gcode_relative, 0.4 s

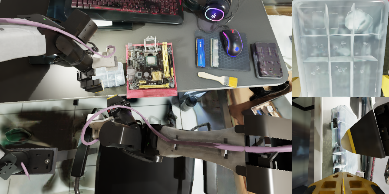R 196 107 53, 78 48 -40, 42 6 90, 0. L 296 162 34, 0 -24 -97, -99 -16 4, 92. Camera 53 -1 559, 28 -1 -96, -2 -100 1

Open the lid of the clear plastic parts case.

T2 G91 G1 X2.1 Y0.5 Z4.1 A-0.8 B6.2 C0.1 S87.1
